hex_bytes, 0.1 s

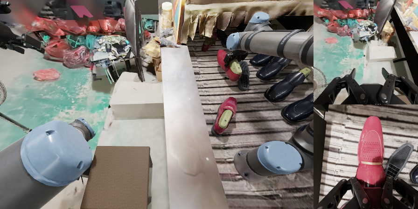R 499 631 737, -2 100 7, 98 0 19, 71. L -534 338 502, 1 88 47, 100 0 -3, 87. Camera 752, -2 83 55, 100 2 0

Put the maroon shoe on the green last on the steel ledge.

8027207727FA7F5827A3180080080080080080000E
